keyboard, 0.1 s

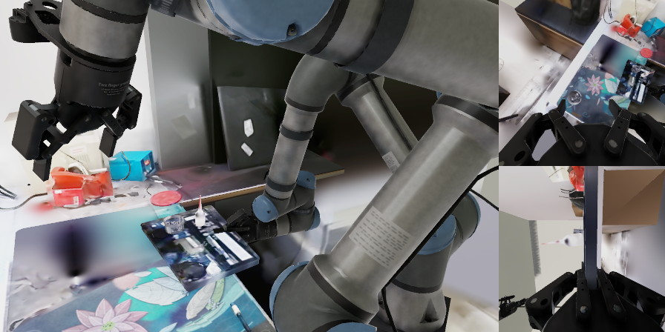R -91 587 940, -94 -1 -34, -2 100 1, 17. L -223 176 448, -41 88 25, 52 0 85, 88. Camera 596, 0 37 93, 100 0 0

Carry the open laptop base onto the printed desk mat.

R> x17
